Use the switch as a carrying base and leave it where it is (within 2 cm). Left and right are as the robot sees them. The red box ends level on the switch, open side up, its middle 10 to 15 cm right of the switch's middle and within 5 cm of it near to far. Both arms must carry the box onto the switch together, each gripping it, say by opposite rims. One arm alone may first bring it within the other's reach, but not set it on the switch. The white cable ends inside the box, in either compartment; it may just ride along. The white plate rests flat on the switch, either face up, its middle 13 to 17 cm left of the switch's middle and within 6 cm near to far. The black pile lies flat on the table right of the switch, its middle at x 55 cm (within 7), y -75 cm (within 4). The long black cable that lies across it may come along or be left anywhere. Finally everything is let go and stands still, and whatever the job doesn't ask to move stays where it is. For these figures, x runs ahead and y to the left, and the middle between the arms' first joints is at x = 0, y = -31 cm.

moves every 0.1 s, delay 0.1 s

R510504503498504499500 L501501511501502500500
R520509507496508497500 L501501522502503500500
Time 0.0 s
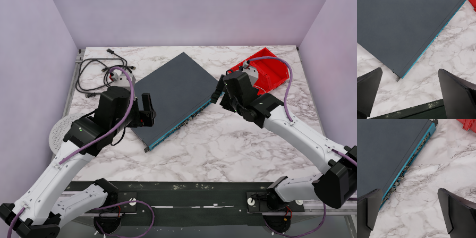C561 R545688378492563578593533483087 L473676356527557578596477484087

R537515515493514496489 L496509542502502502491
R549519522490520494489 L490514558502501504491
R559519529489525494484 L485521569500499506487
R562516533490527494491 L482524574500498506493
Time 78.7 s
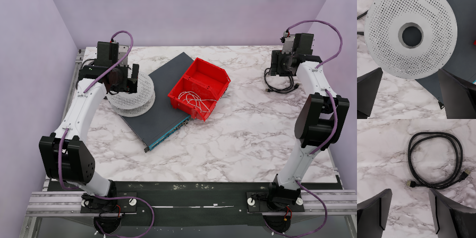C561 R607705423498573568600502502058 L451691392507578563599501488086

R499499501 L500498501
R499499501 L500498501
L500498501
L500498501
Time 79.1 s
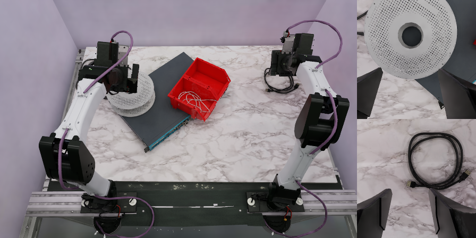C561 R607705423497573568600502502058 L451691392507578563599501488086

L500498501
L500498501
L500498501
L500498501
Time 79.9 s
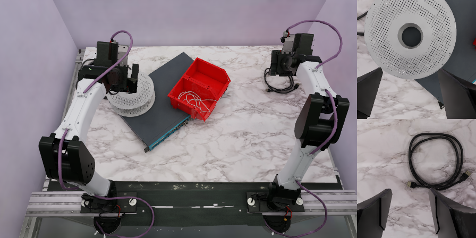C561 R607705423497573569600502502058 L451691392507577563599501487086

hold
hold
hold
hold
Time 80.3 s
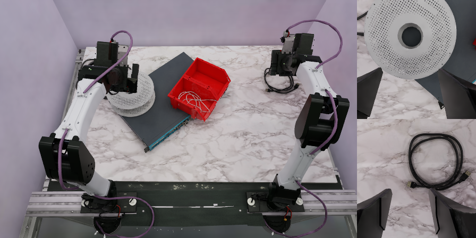C561 R607704423497572569600502502058 L451691392507577563599501487086

done
